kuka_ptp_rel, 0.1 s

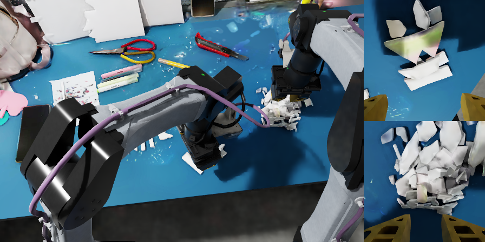R joints -1 115 90 -65 0 1, 379 -237 80, -1 0 -100, -3 -100 0, 24. L joints -44 112 81 -62 3 21, 244 -16 65, -7 -1 -100, -90 -43 7, 64. Camera 0 -5 719, 44 4 -90, 2 -100 -3

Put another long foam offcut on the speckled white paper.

R: GRIP(24.3)
L: PTP_REL {A1 -0.02, A2 0.37, A3 -0.66, A4 1.01, A5 0.00, A6 -0.02}
L: GRIP(64.7)
